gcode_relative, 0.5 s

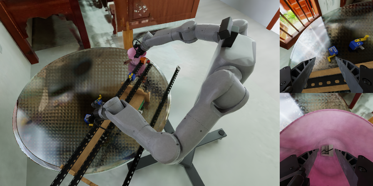R 625 -352 39, 50 0 -87, 0 -100 0, 46. L 571 341 127, 71 10 -70, -12 -96 -26, 57. Camera 120 640 940, 26 -56 -78, -91 -42 0

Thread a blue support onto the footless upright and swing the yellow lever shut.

T1 G91 G1 X0.0 Y0.0 Z0.0 A0.0 B0.0 C0.0 S46.1
T2 G91 G1 X24.9 Y-20.8 Z-36.0 A-8.8 B9.1 C12.7 S57.8
